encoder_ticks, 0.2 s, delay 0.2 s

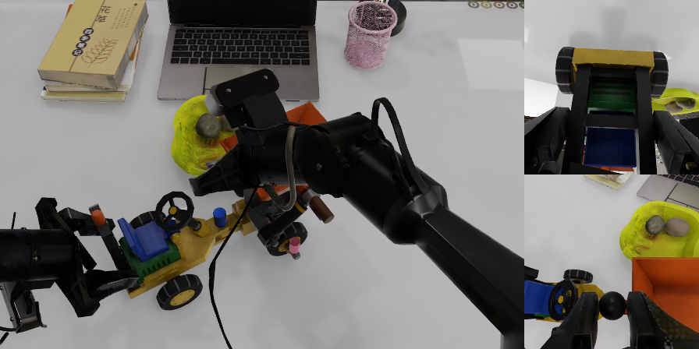R joints 32 98 -83 15 33 -3, 382 -3 199, 47 50 -73, 56 -81 -19, 22. L joints -3 92 -46 -63 47 -78, 307 147 110, 36 -63 -69, 87 49 0, 66. Camera 6 -37 726, 56 -1 -83, -1 -100 0
2407,3159,1103,2220,2424,2013,22,2019,3091,1522,1327,2586,1160,66

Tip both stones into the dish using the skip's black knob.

2410,3167,1097,2211,2416,2017,12,2019,3091,1522,1327,2586,1160,60
